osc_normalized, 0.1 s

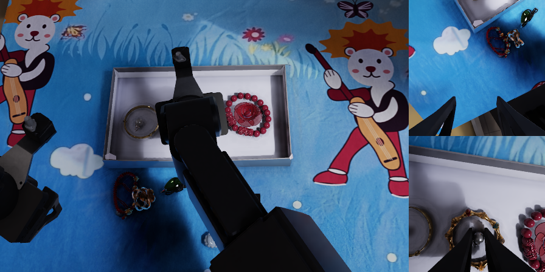R 639 16 17, 50 9 -86, 21 -98 2, 16. L 450 201 119, 22 -12 -97, -49 -87 0, 52. Camera 292 -60 681, 42 7 -90, 6 -100 -5

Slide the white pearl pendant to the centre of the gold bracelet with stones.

[-0.003, 0.004, -0.001, 0.019, 0.015, -0.015, 0.45, 0.000, 0.000, 0.000, 0.000, 0.000, 0.000, -0.04]
